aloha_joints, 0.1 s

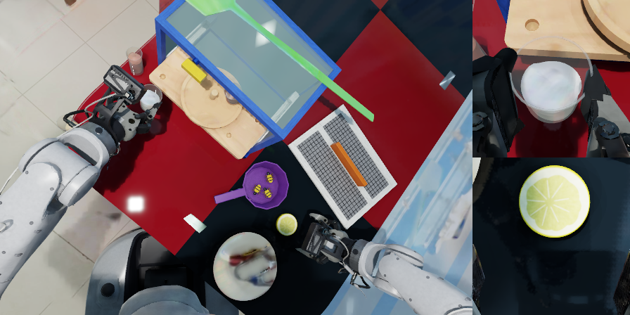R joints -67 23 13 -121 -52 -17 -11, 173 -366 76, 24 48 -85, 89 -46 0, 92. L joints 68 -67 -58 -106 62 -2 -42, 498 46 175, 69 -53 -49, -61 -79 0, 40. Camera 297 3 846, 10 -22 -97, -2 -97 22
[1.179, -1.175, -1.013, -1.846, 1.078, -0.032, -0.740, 0.33, -1.166, 0.408, 0.225, -2.109, -0.907, -0.301, -0.186, 0.76]

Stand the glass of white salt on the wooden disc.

[1.153, -1.219, -0.982, -1.956, 1.088, -0.008, -0.855, 0.23, -1.166, 0.408, 0.225, -2.109, -0.907, -0.301, -0.186, 0.76]
